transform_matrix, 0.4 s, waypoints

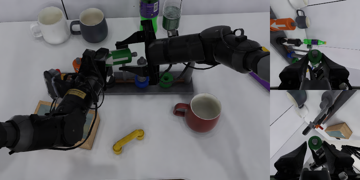R 371 30 204, 19 88 -43, -76 -14 -64, 49. L 360 79 203, 93 -26 -25, 24 -5 97, 36. Camera -23 -13 719, 50 3 -86, 2 -100 -2
right matrix: 0.622 -0.758 0.194 0.371 -0.447 -0.140 0.884 0.030 -0.643 -0.636 -0.426 0.204; gripper: 0.049
left matrix: 0.267 0.243 0.932 0.360 0.964 -0.053 -0.262 0.079 -0.014 0.968 -0.249 0.203; gripper: 0.036

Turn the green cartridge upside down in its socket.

right matrix: 0.628 -0.756 0.186 0.374 -0.441 -0.149 0.885 0.032 -0.641 -0.638 -0.427 0.200; gripper: 0.022
left matrix: 0.270 0.245 0.931 0.360 0.963 -0.055 -0.264 0.078 -0.014 0.968 -0.251 0.203; gripper: 0.022
